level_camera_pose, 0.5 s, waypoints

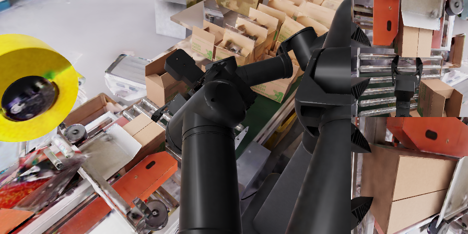R -63 732 577, -68 64 -37, -68 -34 65, 71. L 39 507 447, -23 87 44, 69 -18 71, 50. Camera 779, 0 74 67, 100 0 0
R484683394432564463432466565071 L510627362477587544569482571050

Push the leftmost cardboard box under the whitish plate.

R481682390433564463432466565070
